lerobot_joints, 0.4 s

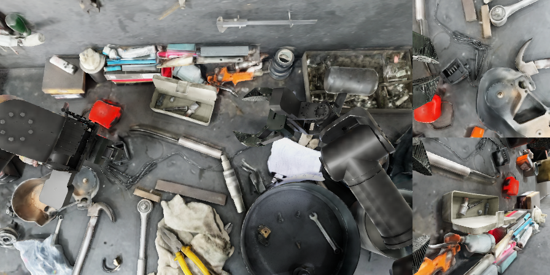R joints -23 -29 31 -96 -6 33 51, 490 -35 82, 25 75 -62, 95 -32 0, 87. L joints -68 61 -70 -98 -54 -76 -50, 402 276 128, 11 -6 -99, 42 91 0, 19. Camera 231 50 990, 22 -1 -98, -4 -100 0
{"right_j1.pos": -22.8, "right_j2.pos": -28.6, "right_j3.pos": 31.4, "right_j4.pos": -96.3, "right_j5.pos": -5.6, "right_j6.pos": 33.3, "right_j7.pos": 50.7, "right_grip.pos": 92, "left_j1.pos": -68.4, "left_j2.pos": 61.3, "left_j3.pos": -70.4, "left_j4.pos": -98.5, "left_j5.pos": -53.9, "left_j6.pos": -76.1, "left_j7.pos": -49.5, "left_grip.pos": 20}

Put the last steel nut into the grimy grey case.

{"right_j1.pos": -22.8, "right_j2.pos": -28.6, "right_j3.pos": 31.4, "right_j4.pos": -96.3, "right_j5.pos": -5.6, "right_j6.pos": 33.3, "right_j7.pos": 50.7, "right_grip.pos": 92, "left_j1.pos": -61.2, "left_j2.pos": 85.0, "left_j3.pos": -65.1, "left_j4.pos": -115.6, "left_j5.pos": -67.6, "left_j6.pos": -74.4, "left_j7.pos": -29.2, "left_grip.pos": 20}
